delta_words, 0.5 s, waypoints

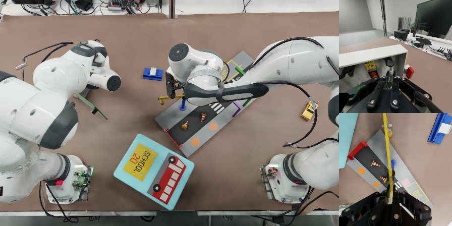R 112 873 408, 26 97 2, -8 0 100, 9. L -446 913 602, -63 50 60, 69 0 73, 11. Camera 1045, -1 94 34, 100 1 0

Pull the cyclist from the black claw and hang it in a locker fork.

R right 0 close 9 L left 23 down 5 away 11 tipaway 0 close 11
